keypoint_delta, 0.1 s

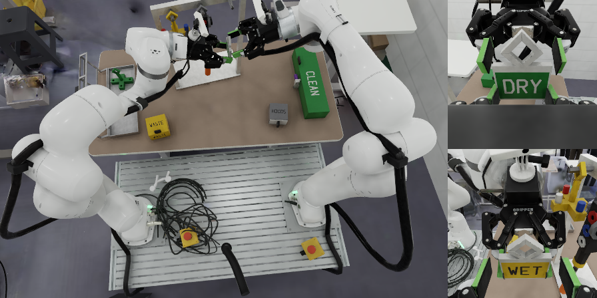R 18 718 647, -93 32 -16, -16 1 99, 85. L 8 752 646, 92 35 16, 17 -1 -99, 62. Camera 1127, -1 94 34, 100 1 0

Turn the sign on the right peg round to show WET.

R493500499500500505502501497 L500500500493500539507500461
